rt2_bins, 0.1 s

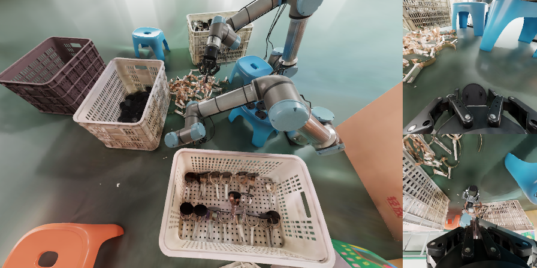R 608 92 313, 28 77 -57, -94 35 1, 8. L 645 249 8, -50 -50 -71, -71 70 0, 79. Camera 679 757 837, -4 -52 -85, -100 7 0

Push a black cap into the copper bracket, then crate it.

0 128 128 128 128 128 128 254 129 128 128 128 128 128 114
